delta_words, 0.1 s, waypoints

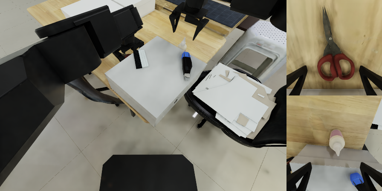R 168 327 483, -1 100 -3, 81 -1 -59, 87. L -70 461 482, 1 100 -2, 70 1 72, 96. Base. Camera 473, 0 87 50, 100 1 0

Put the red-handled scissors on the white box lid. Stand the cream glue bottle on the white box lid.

R right 1 away 2 open 1 L left 1 down 2 away 2 cw 1 tipleft 1 open 2 B500500500
